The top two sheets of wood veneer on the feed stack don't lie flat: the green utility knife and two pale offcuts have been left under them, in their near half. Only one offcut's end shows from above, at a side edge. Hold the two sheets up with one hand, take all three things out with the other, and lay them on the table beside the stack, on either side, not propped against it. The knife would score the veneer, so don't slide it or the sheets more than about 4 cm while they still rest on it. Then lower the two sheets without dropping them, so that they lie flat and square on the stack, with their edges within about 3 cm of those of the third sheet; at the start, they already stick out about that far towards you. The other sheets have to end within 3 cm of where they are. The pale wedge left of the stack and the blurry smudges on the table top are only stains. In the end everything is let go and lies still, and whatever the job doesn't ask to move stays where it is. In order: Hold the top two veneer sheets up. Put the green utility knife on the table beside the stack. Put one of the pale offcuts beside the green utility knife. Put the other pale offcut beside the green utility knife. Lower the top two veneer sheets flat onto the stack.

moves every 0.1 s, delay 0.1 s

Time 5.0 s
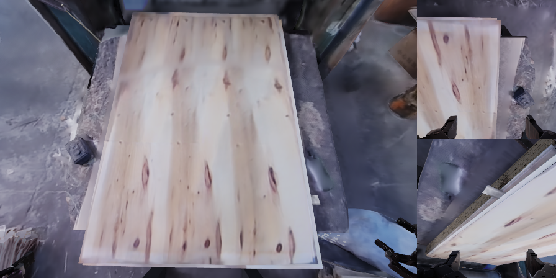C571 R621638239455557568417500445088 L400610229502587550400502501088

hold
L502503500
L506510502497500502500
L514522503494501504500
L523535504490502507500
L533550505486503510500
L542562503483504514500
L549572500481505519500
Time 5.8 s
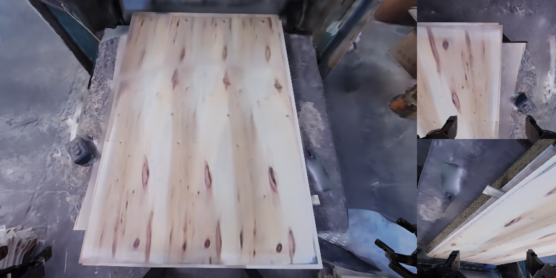C571 R621638239455557568417500445088 L406619230498591541400496503088

L555578496481506525500
L558581491483508530500
L560581486486511536500
L561577482491514540500
L561570479497518544500
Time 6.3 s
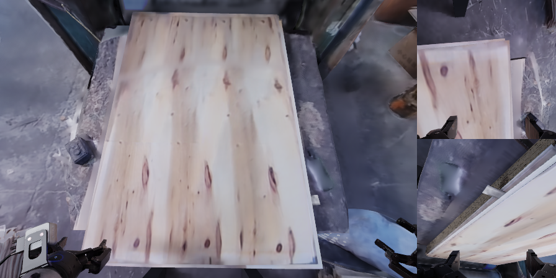C571 R621638239455557568417500445088 L424643229473593525406469514088

L561561478504522546500
L563551477511526546500
L566541477517531545500
L570531477523535542500
L575522476527539538500
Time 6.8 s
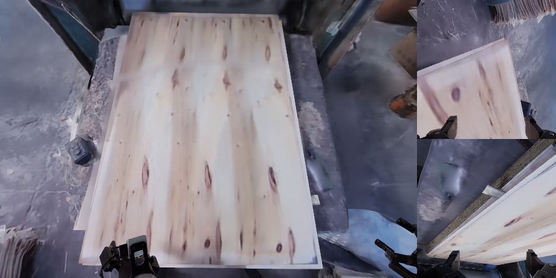C571 R621638239455557568417500445088 L443660222441570541437429530088

L580514474529543534500
L584508470531546529500
L587504466530547525500
L587502461529548520500
L584501457527546516500
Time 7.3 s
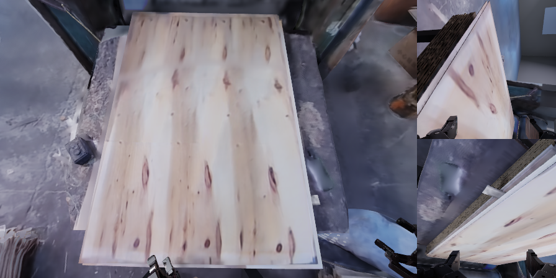C571 R621638239454557568417500445088 L467664214452532582478405524088

L578501454524544513500
L570501454520540510500
L560501456516535508500
L548501462512528506500
L534501471509521504500
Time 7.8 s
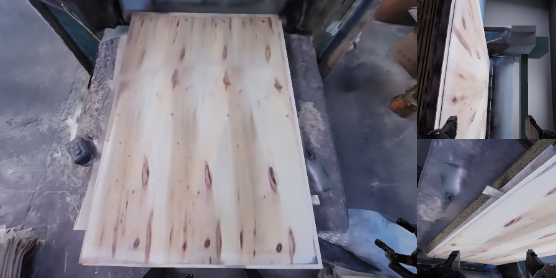C571 R621638239454557568417500445088 L489664202489508599497400507088

L521501481506513503500
L512501489503508502500
L506500494502504501500
L503500497
L502500498
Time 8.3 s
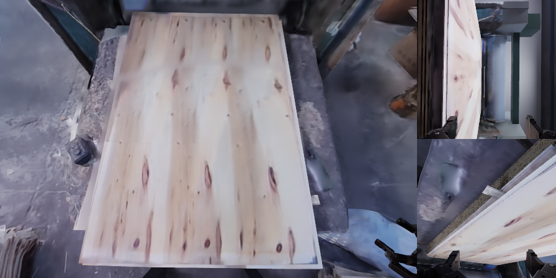C571 R621638239455557568417500445088 L494664197500503600500400503088

hold
hold
hold
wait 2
L500506501500500500460
L500512502500500500460
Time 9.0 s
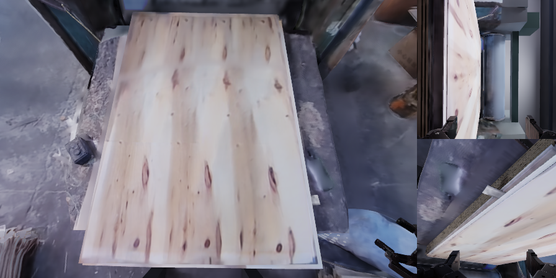C571 R621638239455557568417500445088 L494664197500502600500400502088

L500518502500500500460
L499520503
L499522503500500500460
L499523503500500500474
L499523504500500500488
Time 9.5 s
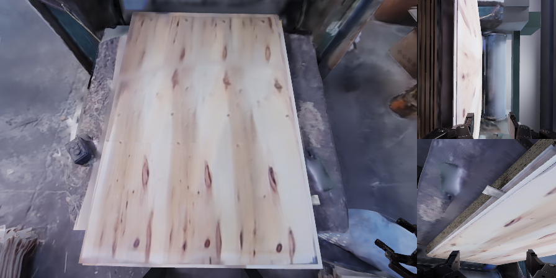C571 R621638239455557568417500445088 L494670197501502600500400502047

L499522504500499500489
L499523505500499500495
L499523506
L499523507
L499521507
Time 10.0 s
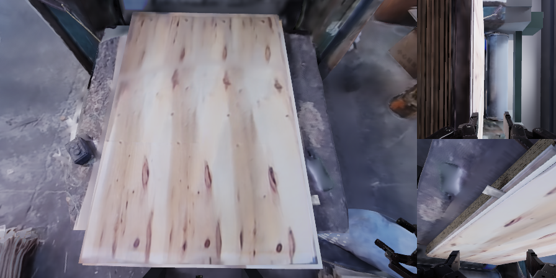C571 R621638239455557568417500445088 L494677198500502600500400502036

L500519511
L500517514
L500513514
L499509517
L499506519
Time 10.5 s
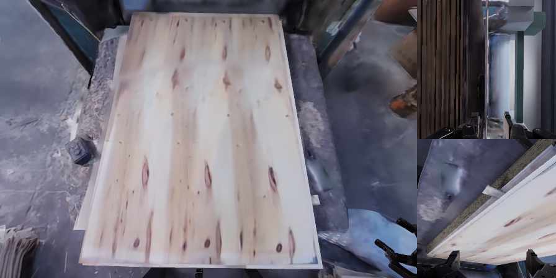C571 R621638239455557568417500445088 L495682202500502600500400502036

L499504518
L499503520
L499502521
L499501519
L499501514500500500464
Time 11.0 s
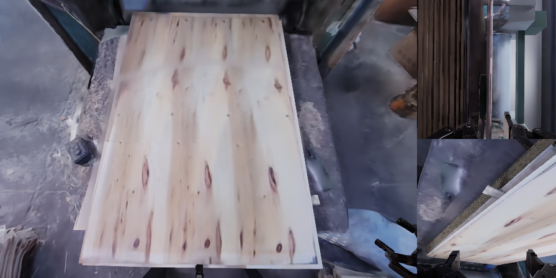C571 R621638239455557568417500445088 L495683207500502600500400502036

L499501509500500500464
L499501506500500500464
L499500503
L499500502500500500475
L499500501500500500490
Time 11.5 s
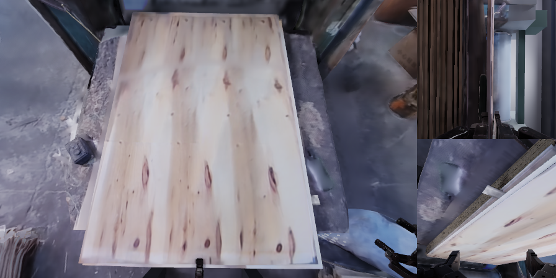C571 R621638239455557568417500445088 L494683209500502600500400502007

L499500501500500500493
L499500500500500500493
L500500500500500500493
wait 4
L500494500499500500493
L500488500
L500475501497500500493
L500464501496500500493
L500446503495500500493
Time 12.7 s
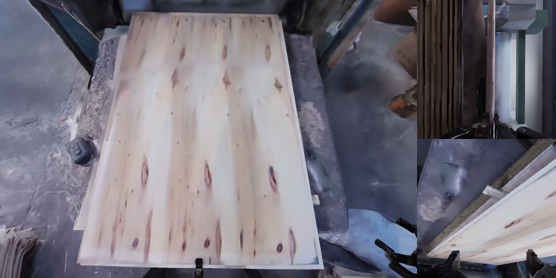C571 R621638239455557568417500445088 L494679210500504600500400504007

L500432505493500500493
L500420507492500500493
L500413509492500500493
L499410511492500500493
L499430509494500500493
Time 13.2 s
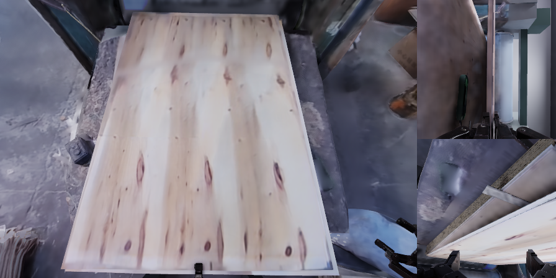C571 R621638239455557568417500445088 L495657211500511599500401511007

L499430510494500500493
L499428512493500500493
L500421514492500500493
L500415517492500500493
L500411519492500500493
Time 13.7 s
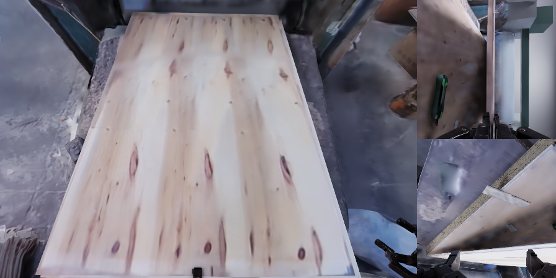C571 R621638239455557568417500445088 L494635215500519598500402519007

L499431515494501500493
L499430517494501500493
L499429518493501500493
L500422522493500500493
L500416524492500500493
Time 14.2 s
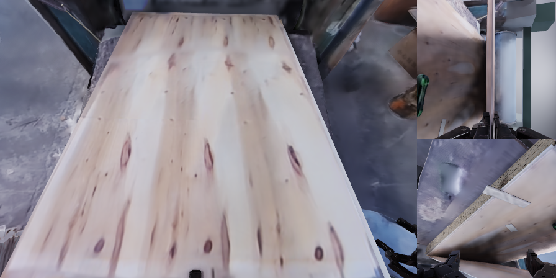C571 R621638239455557568417500445088 L494613220500526597501403526007

L500413527492500500493
L500433521494500500493
L500432523493500499493
L500437522494500499493
L501437523494500499493
